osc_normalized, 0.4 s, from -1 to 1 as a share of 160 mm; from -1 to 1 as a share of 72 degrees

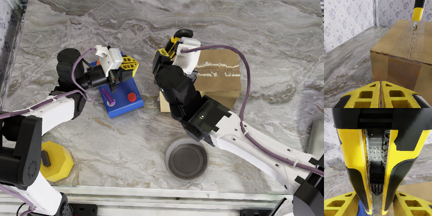R 392 4 261, 93 18 -31, 6 -94 -35, 35. L 411 106 168, 42 -89 -15, -90 -43 1, 0. Camera -3 -5 935, 35 3 -94, 4 -100 -2

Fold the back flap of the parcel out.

[-0.002, 0.003, -0.017, 0.000, 0.002, 0.001, 1.00, 0.003, 0.001, 0.001, -0.002, 0.000, 0.001, 1.00]
